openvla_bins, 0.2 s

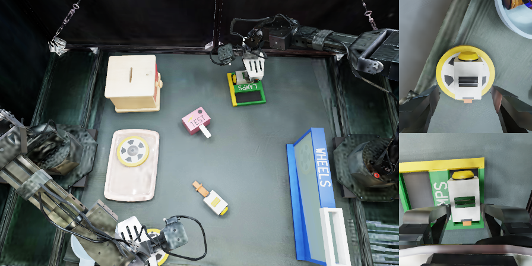R 169 -201 882, -4 36 93, -6 -93 36, 40. L -139 296 636, 1 36 93, -43 -84 33, 59. Camera 784, -1 -36 -93

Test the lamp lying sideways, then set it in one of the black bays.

129 127 129 128 128 129 213 128 130 134 128 128 128 238
